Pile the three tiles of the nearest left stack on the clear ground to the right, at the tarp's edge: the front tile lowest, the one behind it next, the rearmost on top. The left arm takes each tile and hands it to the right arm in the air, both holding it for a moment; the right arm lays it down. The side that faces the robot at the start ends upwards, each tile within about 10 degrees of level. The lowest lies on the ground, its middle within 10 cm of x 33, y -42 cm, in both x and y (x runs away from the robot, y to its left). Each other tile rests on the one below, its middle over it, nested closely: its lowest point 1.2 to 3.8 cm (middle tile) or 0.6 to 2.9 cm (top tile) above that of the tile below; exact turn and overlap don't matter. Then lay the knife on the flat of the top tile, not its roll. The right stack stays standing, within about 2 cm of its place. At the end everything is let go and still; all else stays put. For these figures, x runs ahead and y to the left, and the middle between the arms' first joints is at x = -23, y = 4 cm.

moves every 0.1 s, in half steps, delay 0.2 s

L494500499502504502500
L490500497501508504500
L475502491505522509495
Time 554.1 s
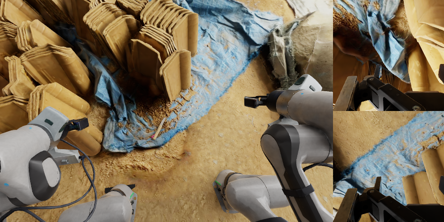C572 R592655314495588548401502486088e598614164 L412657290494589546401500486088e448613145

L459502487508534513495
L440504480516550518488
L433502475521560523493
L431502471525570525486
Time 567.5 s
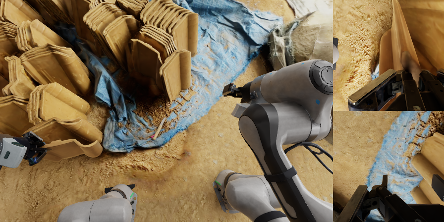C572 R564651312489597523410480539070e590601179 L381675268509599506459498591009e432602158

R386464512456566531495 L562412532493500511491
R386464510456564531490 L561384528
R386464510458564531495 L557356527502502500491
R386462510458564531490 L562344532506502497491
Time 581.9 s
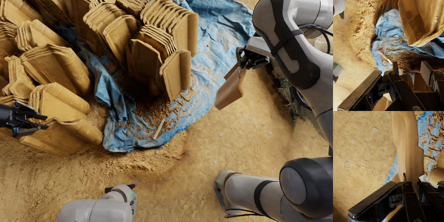C572 R585652345491597478404497527009e590589242 L380655286546589504455520587041e424590192

R641516594502412486491 L397546499489494493500
R635520596504414486491 L423544504491498495500
R631522595504416486491 L441540505492498497500
R616532585504424486491 L461524507
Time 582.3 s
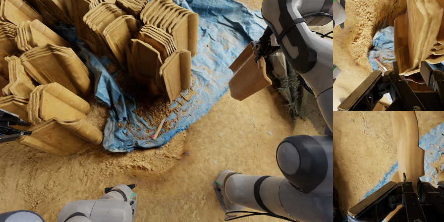C572 R605653359502598482401500488009e593593252 L364664283549587503453524585040e422589206

R603540575502430486491 L471512508
R581554559500440486491 L480498512
R567564547498446488491 L484490512
R545576530496456487491 L486488514
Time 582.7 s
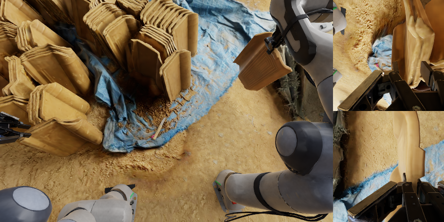C572 R621657371509599491409504460009e595595259 L360669282549587500453526584040e421589214

R530586516494464487491 L488488515
R520590502494470487491 L488488515
R511588491493474489491 L491490511
R510576487493476489491 L493494505
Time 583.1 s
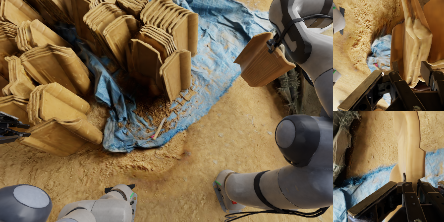C572 R625664376511599494414506450009e597597262 L359668283549587501453525584040e421590215

R510564483491476489491 L498498502
R510548483491478489491
R510536483491480489491
R510526485493480489491 L504498499
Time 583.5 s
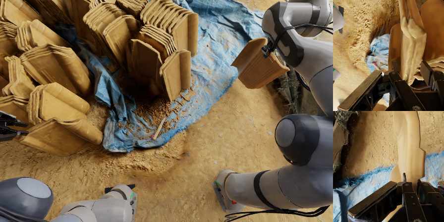C572 R625674376511599495415506447009e597597262 L358668284549587500453527584040e421590218

R510520487493480489491 L504496497
R510518487493480489491 L504496499
R510518485493482489491 L504496499
R510518485493482489491 L504496499
